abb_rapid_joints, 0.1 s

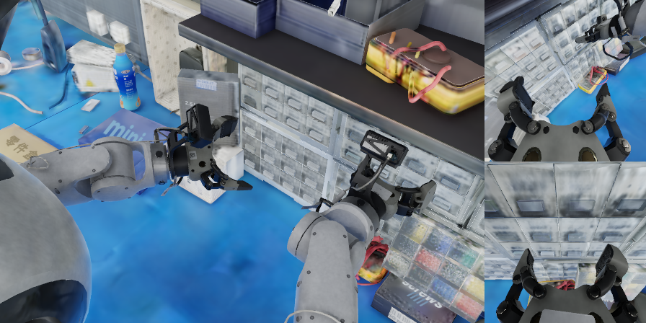R joints -48 -58 48 -90 -50 33 10, 657 -213 265, 100 1 -4, 1 -100 0, 121. L joints 69 -62 -53 -113 84 2 -18, 495 22 275, 82 -57 -4, -54 -74 -39, 121. Camera 1 -416 851, 55 50 -67, 67 -74 0
T_ROB_R: MoveAbsJ [-47.6,-57.5,48.2,-89.5,-49.8,33.4,10.0], vmax, fine, tool0;
T_ROB_R: g_MoveTo 120.6;
T_ROB_L: MoveAbsJ [68.6,-62.4,-53.1,-113.5,83.5,1.9,-17.7], vmax, fine, tool0;
T_ROB_L: g_MoveTo 120.6;

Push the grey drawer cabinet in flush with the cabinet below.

T_ROB_R: MoveAbsJ [-52.5,-51.9,50.1,-97.3,-48.5,34.9,10.6], vmax, fine, tool0;
